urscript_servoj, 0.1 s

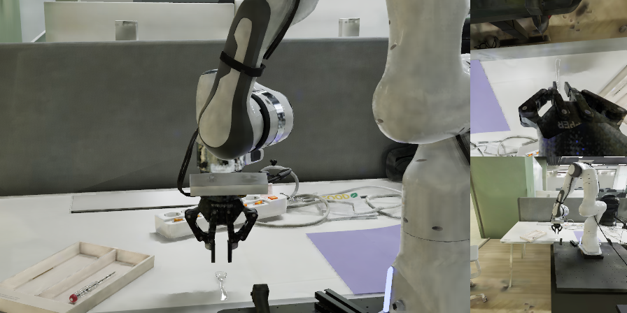R joints 33 15 5 -151 -4 167 47, 333 262 64, 1 0 -100, 12 99 0, 26. Camera -945 473 582, 95 -18 -25, -18 -98 0
servoj([0.5738, 0.2704, 0.0787, -2.6294, -0.0731, 2.9126, 0.8196])
rq_move(179)

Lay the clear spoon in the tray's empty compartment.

servoj([0.5722, 0.2783, 0.0770, -2.6235, -0.0753, 2.9145, 0.8179])
rq_move(180)
